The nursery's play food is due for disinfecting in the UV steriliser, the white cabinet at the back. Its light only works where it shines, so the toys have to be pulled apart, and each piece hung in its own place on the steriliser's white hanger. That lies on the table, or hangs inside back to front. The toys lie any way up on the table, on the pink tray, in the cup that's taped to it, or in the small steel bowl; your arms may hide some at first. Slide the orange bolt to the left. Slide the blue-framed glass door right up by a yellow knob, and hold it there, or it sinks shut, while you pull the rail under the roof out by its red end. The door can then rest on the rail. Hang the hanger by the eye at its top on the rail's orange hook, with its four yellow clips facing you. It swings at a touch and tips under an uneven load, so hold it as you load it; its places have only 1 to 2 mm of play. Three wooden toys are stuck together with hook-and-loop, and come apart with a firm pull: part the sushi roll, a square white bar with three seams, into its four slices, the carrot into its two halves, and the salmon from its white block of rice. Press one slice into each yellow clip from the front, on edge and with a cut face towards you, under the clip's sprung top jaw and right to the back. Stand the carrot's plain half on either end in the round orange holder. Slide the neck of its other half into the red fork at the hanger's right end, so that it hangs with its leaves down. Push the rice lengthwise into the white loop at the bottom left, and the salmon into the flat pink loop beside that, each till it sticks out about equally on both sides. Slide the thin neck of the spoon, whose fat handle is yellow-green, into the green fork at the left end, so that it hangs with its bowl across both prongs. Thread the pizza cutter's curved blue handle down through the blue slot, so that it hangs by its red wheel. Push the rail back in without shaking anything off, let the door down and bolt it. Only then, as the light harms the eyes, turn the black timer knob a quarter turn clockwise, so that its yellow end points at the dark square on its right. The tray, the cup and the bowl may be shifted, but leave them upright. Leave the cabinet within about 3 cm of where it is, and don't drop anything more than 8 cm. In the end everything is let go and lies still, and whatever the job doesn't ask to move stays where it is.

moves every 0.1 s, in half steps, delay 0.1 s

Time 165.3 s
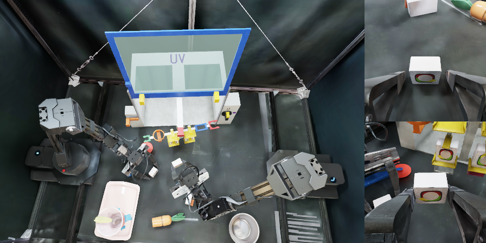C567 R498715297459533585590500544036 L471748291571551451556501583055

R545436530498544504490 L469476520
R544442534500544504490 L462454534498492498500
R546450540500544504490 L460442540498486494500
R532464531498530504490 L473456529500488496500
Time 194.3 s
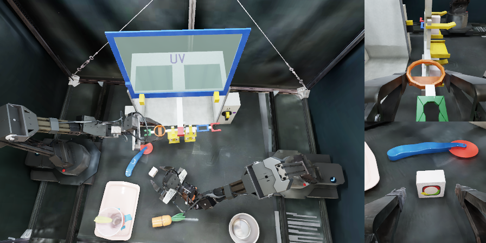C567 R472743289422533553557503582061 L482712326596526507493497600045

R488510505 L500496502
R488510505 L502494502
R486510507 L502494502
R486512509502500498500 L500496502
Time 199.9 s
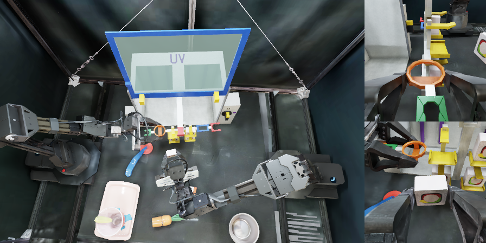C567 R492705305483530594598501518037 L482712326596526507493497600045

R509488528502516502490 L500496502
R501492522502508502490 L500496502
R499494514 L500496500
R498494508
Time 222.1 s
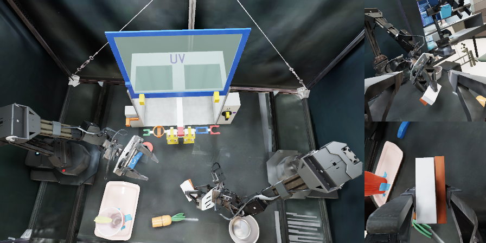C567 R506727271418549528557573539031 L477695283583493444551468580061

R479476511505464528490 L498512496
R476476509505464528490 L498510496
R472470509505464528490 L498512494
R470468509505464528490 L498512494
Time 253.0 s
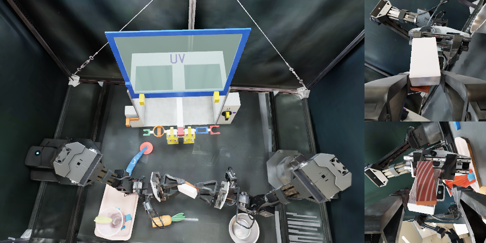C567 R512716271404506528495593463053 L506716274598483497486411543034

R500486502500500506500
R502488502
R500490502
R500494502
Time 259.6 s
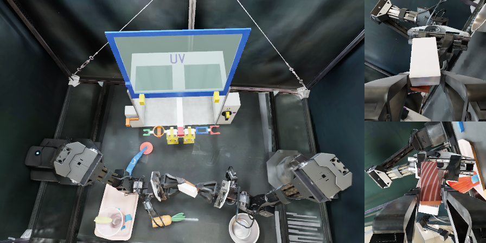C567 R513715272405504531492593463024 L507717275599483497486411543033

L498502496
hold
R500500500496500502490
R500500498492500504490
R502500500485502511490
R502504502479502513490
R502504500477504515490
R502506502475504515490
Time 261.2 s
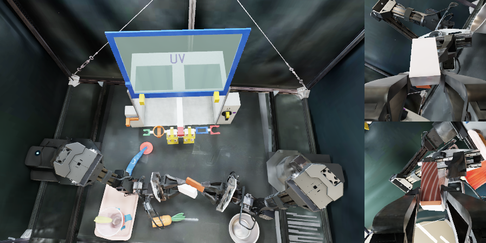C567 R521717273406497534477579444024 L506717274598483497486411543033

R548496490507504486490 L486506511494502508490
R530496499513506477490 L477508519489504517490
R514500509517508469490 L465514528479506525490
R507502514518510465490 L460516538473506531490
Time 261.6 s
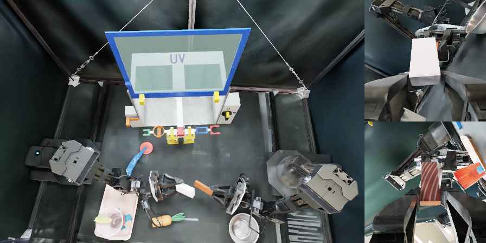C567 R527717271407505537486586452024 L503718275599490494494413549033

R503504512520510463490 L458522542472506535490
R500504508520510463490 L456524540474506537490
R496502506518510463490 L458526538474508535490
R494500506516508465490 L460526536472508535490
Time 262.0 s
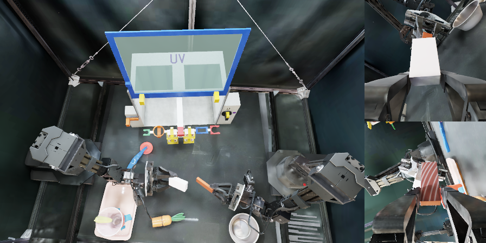C567 R527718273413520545505595468024 L495720281599509489514424563033

R492502508518508465490 L464528534472508537490
R493502512518510465490 L463530532474508537490
R491502514518512467490 L465532530476508537490
R491502514518512467490 L467536528476508537490
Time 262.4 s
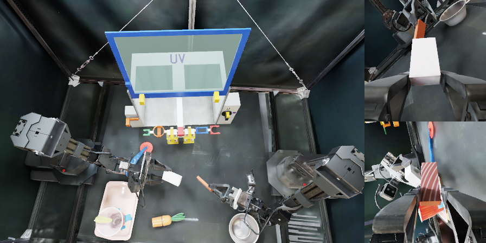C567 R527719274421531552526595483024 L489724286595526481531441574033

R489502517518512467490 L469538526476508537490
R489504517518512467490 L469540526476508537490
R487504519518512467490 L473542521476510537490
R485508519520512465490 L475544519476510537490
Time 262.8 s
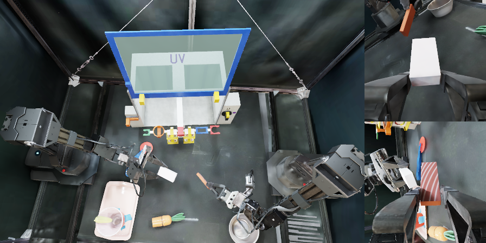C567 R526720277431539562546589495024 L483729289586542470546464581033

R485510521520512465490 L481546515476510535490
R483510525520512467490 L483546511478510533490
R483510525520512467490 L484554509478510533490
R481510527520512467490 L484558505476512533490
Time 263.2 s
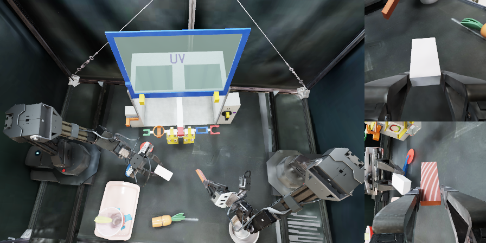C567 R524722280445542572565576505024 L479736290574552458555488583034

R479510527520512467490 L490556504481510527490
R477510529523510469490 L494556502485506521490
R477510531523512469490 L500550502492504510490
R476508533523512469490 L502548504496500506490
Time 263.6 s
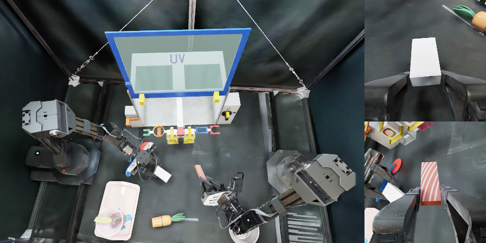C567 R522724284458541581581558512024 L477745290565557449560504580034

R474510533522512467490 L502536506
R474512535523510469490 L502524508
R470510538523510469490 L506516508
R470512541523512469490 L504512508
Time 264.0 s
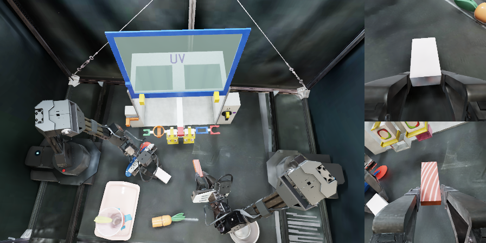C567 R518727290471535589592535516024 L477748290564557449560505580033

R468510544523512471490 L504508508
R468510544523510473490 L502508506
R473504531515508483490 L502508506
R475500527512506489490 L502510508
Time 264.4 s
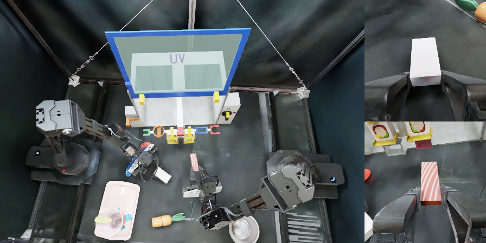C567 R515730296483527595598513514024 L477748290564557449559505580033

R475498525510504492490 L502508508
R477500527510504492490 L502510506
R479498527508506494490 L502508508
R481496525504504498490 L502508506
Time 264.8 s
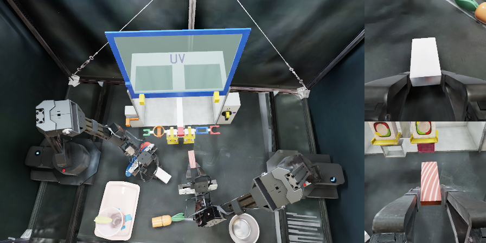C567 R512732299487522597599503512024 L477748290564557449559505580033

R483492523 L502510506
R485494523500502504490 L502510506
R485494521502502504490 L502510506
R487492519 L502508506
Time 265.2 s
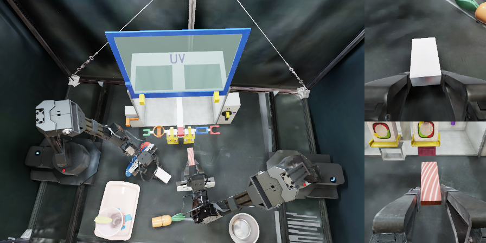C567 R511732302489520597599501511024 L477748290564557449559505580033

R489492515 L502508506
R488490511498502506490 L502508506
R488492507498502506490 L502508506
R490492506498502506490 L502508506
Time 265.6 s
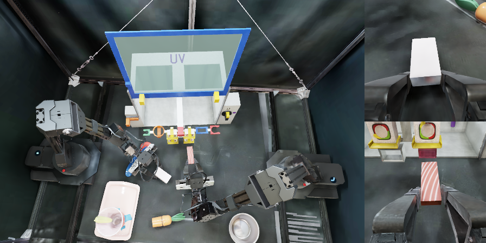C567 R511732303490520597599500511024 L477748290564557449559505580033

R490492508498500506490 L502508506
R492492508498500506490 L502508506
R492492508498500506490 L502506506
R490490508498500506490 L502506504
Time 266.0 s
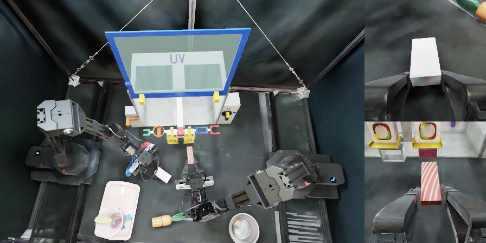C567 R511732303490520598599500510024 L477749290564557449559505580033

R492492508498500506490
R490492506498500508490
R492492508498500508490
R492492508498500506490
R492490508498502506490
R492492506498502506490
R492492508498502508490
R490492506496500508490
R492492508498500506490
R492492508498500506490
R490490508498500508490
R492492506498500506490
R492492508498502506490
R492490506498500508490
R492492508498502508490
R492492506498500506490
R492492506498500506490
R492492508498500506490
R492492506498500506490 L498502500500500500523
R492492508498500508490 L498502502500500500523
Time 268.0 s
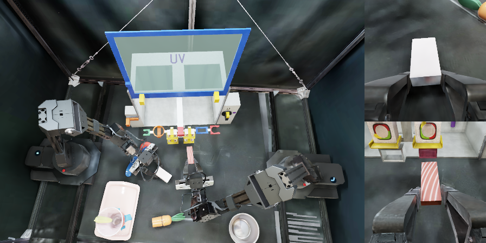C567 R511732303490520598599500510024 L478749290565557449559505580035

R492492508498500508490 L496502500500500502519
R492492508498500506490 L496504502
R492492508498502506490 L496502502
R492492508498502508490 L494498504
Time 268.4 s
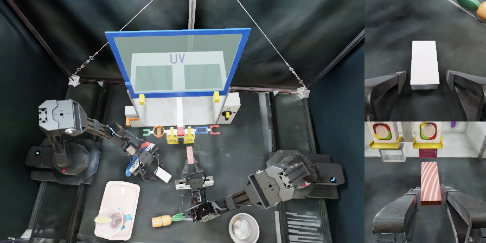C567 R511732303490520598599500511024 L478749290565557449560504580054

R492492508498502508490 L481486517
R492492506498500506490 L467472528
R492492508498500506490 L454450542502490496500
R492492508498502506490 L446434547502484492500
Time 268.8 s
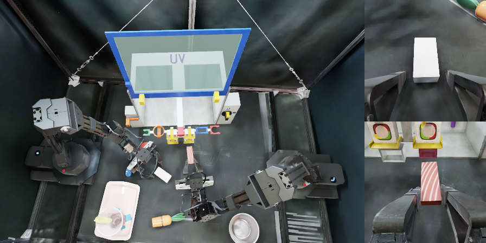C567 R511732303490520598599500510024 L474745294565557450558504581054

R492492506498502506490 L440420545503474486508
R492492506496500508490 L440414545505468482508
R492492508498500508490 L446416543507464478505
R492492506498500506490 L450424542507462476500
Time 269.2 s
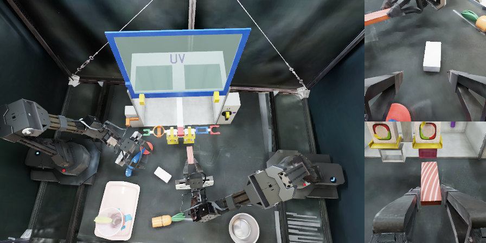C567 R511732303490520598599500510024 L465731303578551464544495590061

R492492506498500506490 L456430540507464474500
R492492508498502506490 L460434540507464474500
R492492508498502508490 L466438542505462474500
R492490506498500508490 L472438543503462474500
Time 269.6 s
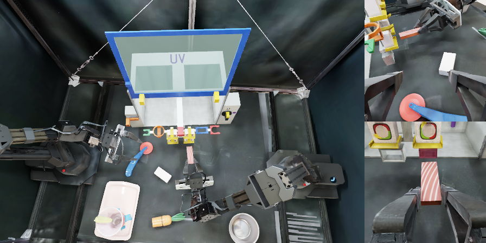C567 R511732303490520598599500510024 L458718310591538485522484596061

R492492508498500506490 L489440553495464476500
R492492508498500506490 L503442560487464481500
R492492508498500506490 L514460551485474489500
R492492508498502508490 L520474537488484495500
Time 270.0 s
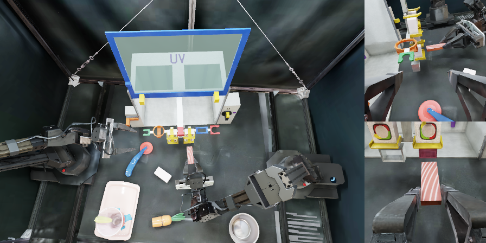C567 R511732303490520598599500510024 L457708318597526503501486599061

R492492506498500508490 L521484527490490496500
R492492506498500506490 L519490521490492498500
R492492508498500506490 L517490517490494500500
R492492508498500506490 L515492513492496500500
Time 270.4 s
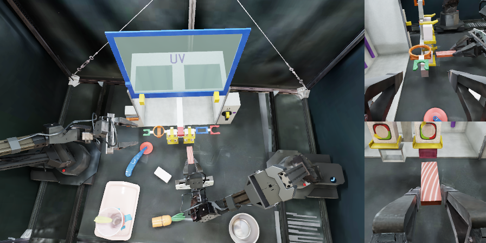C567 R511732303490520598599500510024 L460706322597525507495492600061

R492490508498500508490 L515492513494498500500
R492492508496500508490 L513494511
R492492506498500506490 L512492507496498498500
R492492508498502506490 L510494508
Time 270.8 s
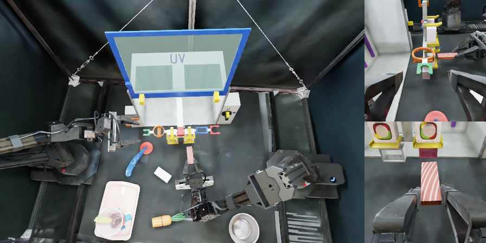C567 R511732303490520597599500511024 L461705323596525507494494600061

R494492508498502506490 L508496508
R492490508498502508490 L508496504
R492490506498500508490 L506496502
R492492508498502506490 L506496502
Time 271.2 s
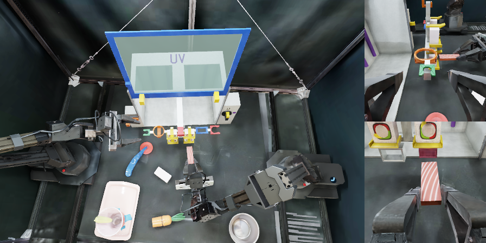C567 R511732303490520598599500510024 L462705324596525508493495600061

R492490508498500506490 L504496502
R492492508498500506490 L504496500
R492492508498502508490 L504496500
R492492508498502508490 L506496500
R492490508498500506490 L504498500
R492492508498500506490 L504498500
R492492508498500506490 L504496502
R492492506498500506490 L504496500
R492492506498500506490 L506496500
R492490506498500508490 L504496502
R492492508498502508490 L504498500
R492490508498500506490 L504498500
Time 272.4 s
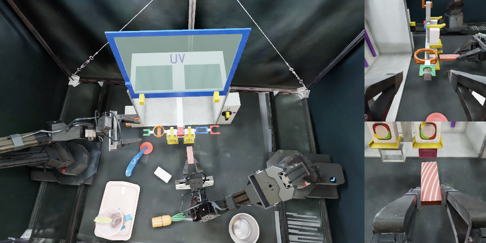C567 R511732303490520598599500510024 L462705324597525508494495600061

R492492506498500506490 L506496502
R492492506498500508490 L504498500
R492492506498500506490 L504496500
R492492506498500506490 L504496500
R492492506498500506490 L504498500
R492492508498500508490 L504498500
R492492508498500506490 L504498500
R492492508498500506490 L506496500
R492492506498500506490 L504496502
R492494508498502506490
R492492508498502506490
R492492506498500508490
R492492506496500508490
R492492508496500506490
R492492508498500506490
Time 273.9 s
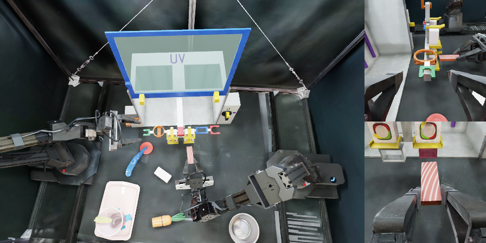C567 R511732303490520597599500511024 L462705324597525507494495600061

R492490508498502506490
R492490506498502508490
R494492508498502506490
R492492506498500506490
R492492506498500508490
R492492510498500508490 L512502501
R491490512498502508490 L522508503
R491490518497502512490 L544514500
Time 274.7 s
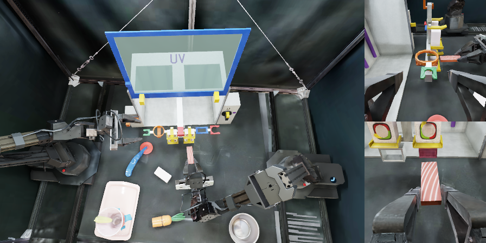C567 R511732303490520598599500510024 L464705325596525508493495600061

R489490521497502514490 L558518499
R489488519497502512490 L544512498
R491488518498500510490 L540510500
R491486516498500510490 L538510502
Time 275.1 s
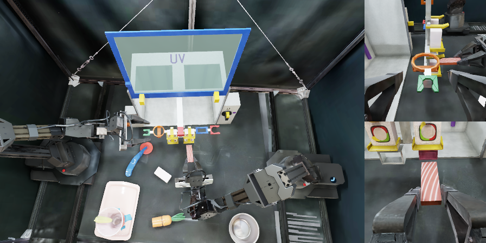C567 R510732305490520598600502510024 L472708326596526508493496600061

R491486514498500510490 L540510496
R493486514498502510490 L532508496
R493486516496502510490 L526504497
R493486514496502510490 L520504497
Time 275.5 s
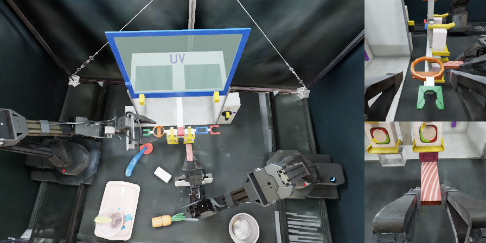C567 R510732306490520598600503509024 L478710326596526508493496600061

R491486516498502510490 L518502495
R491486514498500510490 L518500495
R491486512498500510490 L516502495
R493486514498502508490 L512500493
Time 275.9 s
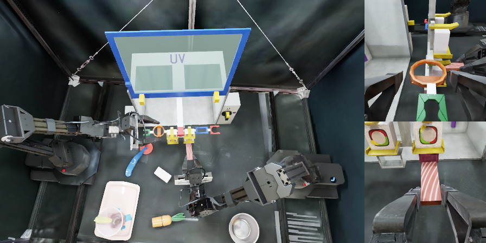C567 R510732307491520598600503509024 L481712326596526508492496600061

R493486516498502508490 L506498494
R493486516498502508490 L502498494
R491486514498500508490 L502498494
R492486510498500508490 L500496494502502500460
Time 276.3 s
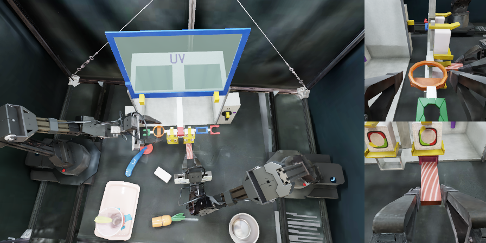C567 R510732309491519598600503508024 L482712326596526508492497600061

R492486508498500508490 L500494494502504500460
R492486506496500508490 L500496494502502500460
R492486506496500508490 L500496494502502500460
R494486508498500508490 L500496492504504500460
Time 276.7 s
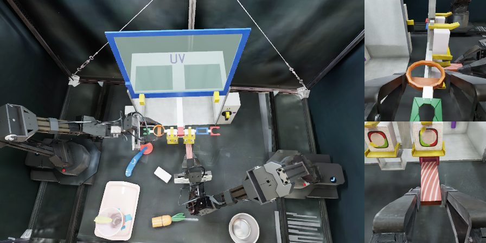C567 R510732309491520598600503508024 L482712326596526508493497600045

R494486508498500508490 L498496494504502500460
R492486508498500508490 L498496496
R492486508498500508490 L498496494
R494486506498500508490 L500494492
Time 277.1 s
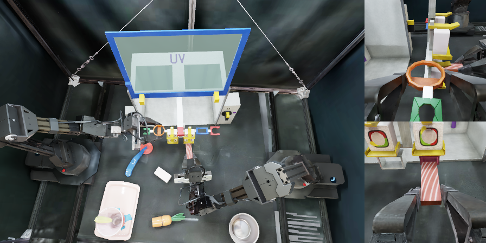C567 R510732309491520598600503509024 L482712327596526508493496600045

R492486506498500508490 L498496494
R494486508498502508490 L498496494
R494486508498502508490 L498496494
R492484508496500508490 L498496494
R492486508496500508490 L498498492
R492486508498500508490 L500496492
R494484508498500508490 L498496494
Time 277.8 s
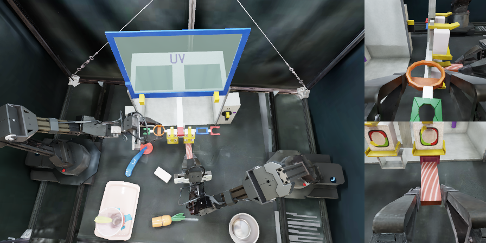C567 R510732309491519598600503508024 L482712327596526508493496600045

R494486506498500508490 L498498494
R494486508498502508490 L500496494
R494484508498502508490 L498496494
R494486508498502508490 L500496494
R492486508498500508490 L498496494
R492486508496500508490 L500496494
R492486506496500508490 L500496494
R494484508498502508490 L498496494
R494484508498502508490 L500496494
R494484508498502508490 L498496494
R492484506498500508490 L500496494
R492486508496500508490 L500496494
R492484508498500508490 L500496494
R492484508498500508490 L498496494
R492484508498500508490 L500496494
R492486506498500508490 L500496494
R492484506498500508490 L500496494
R494484508498502508490 L498496494
R494482506498502508490 L500496494
R496480508500502508490 L500494492
R496478506500502510490 L500496494
R496478508500502510490 L500496494
R492480506500502510490 L500496494
R492482508498500510490 L500496494
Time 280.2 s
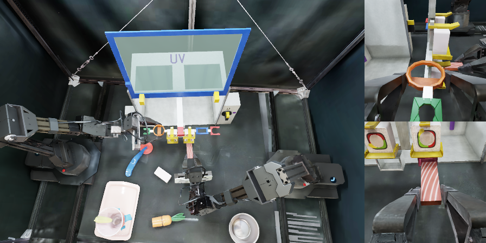C567 R510731309492518598600503508024 L482712327596526508492496600045

R490486508496500510490 L500496494
R489486513496500510490 L500496494
R489486517498500510490 L500496494
R491486522498502510490 L500496492
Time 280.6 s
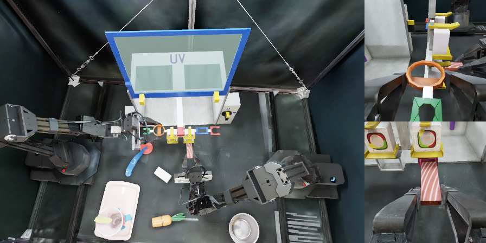C567 R510732309492518598600503508024 L482712327596526508492496600045

R491484524498502510490 L500496494
R491484522498502508490 L500496494
R491484520498502508490 L500496494
R491484520498502508490 L500496494
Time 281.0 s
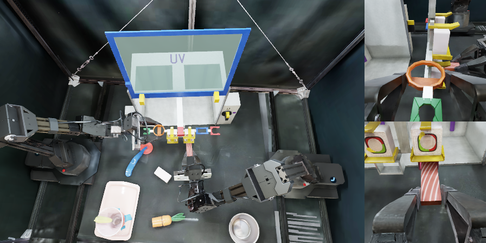C567 R510731311493518598600503507024 L482712327596526508493496600045

R491484518498502508490 L500496494
R491484516498502508490 L498498494
R493484514498502508490 L500496494
R493484512498502508490 L500496494
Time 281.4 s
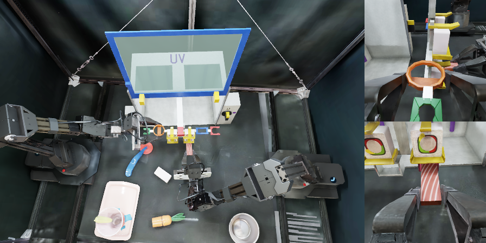C567 R510731313493518598600503506024 L482712327596526508493496600045

R493484512498500510490 L500496494
R493484512498502508490 L500496494
R493484512498502508490 L500496494
R493484512498500508490 L500496492
R492484510498500508490 L498498494
R492484510498500508490 L500496494
R492484510498500508490 L500496494
R492484508498500508490 L500496494
R492484508498500508490 L500496494
R492484508498500510490 L500496494
R492484508498500508490 L500496494
R492484508498500508490 L500496494
R492484508498500508490 L498498494
R492484508498500508490 L500496494
R492484508498500508490 L500496494
R492484508498500508490 L500496494
R492484508498500508490 L500496496
R492484508498500508490 L498496496
R492484508498500508490 L500496496
R492484508498500508490 L500496494
R492484508498500510490 L500498496
R492484508498500508490 L500498496
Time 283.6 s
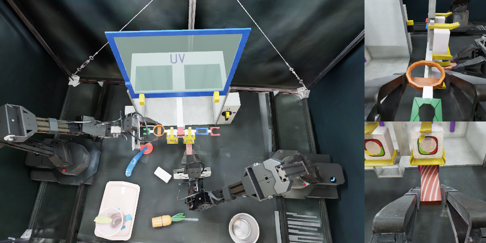C567 R509731313493518598600504507024 L482712326596526508493495600045

R494486506498500508490 L498498496
R494486504496500508490 L498498496
R494486504498500508490 L498498496
R494484506498502508490 L498498496
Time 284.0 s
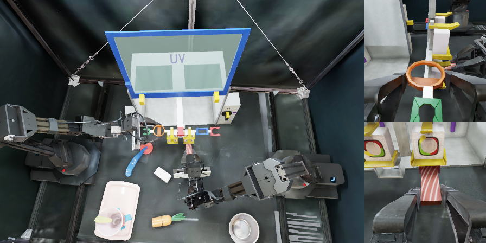C567 R509731313493518598600504507024 L482712326596526508493495600045

R494486506498502508490 L498498496
R494484510498502508490 L498498498
R495484512498502508490 L498498496
R493482520498502508490 L498498496
R493482528500502508490 L498498496
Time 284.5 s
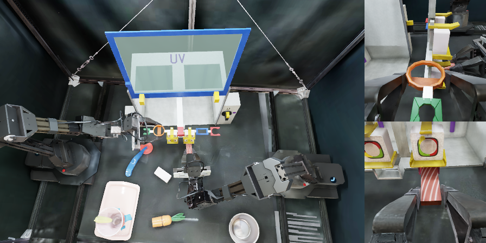C567 R509731315494518598600504506024 L482712326596526508493495600045

R494482532500502506490 L498498498
R495482530500504506490 L498498496
R495482522498502506490 L500498498
R493482520498502506490 L498498496
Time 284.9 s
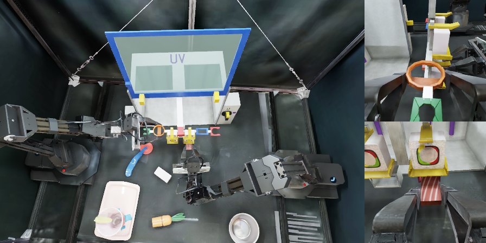C567 R509731318495517598600504504024 L482712326596526508493495600045

R493484522500502506490 L500498498
R495482524500502506490
R495482520498502508490
R495484520498502506490
